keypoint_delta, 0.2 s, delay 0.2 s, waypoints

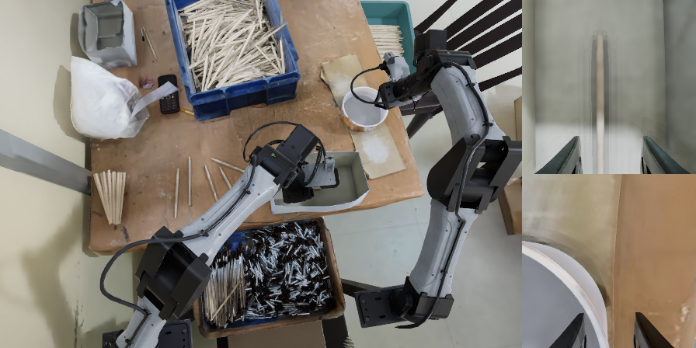R 350 723 442, -18 95 25, 94 10 32, 31. L 115 713 181, 46 89 0, 10 -5 -99, 40. Camera 760, 0 96 29, 100 0 0

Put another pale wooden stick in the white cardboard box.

R499497499496499498505500501 L500457502507499504506495513
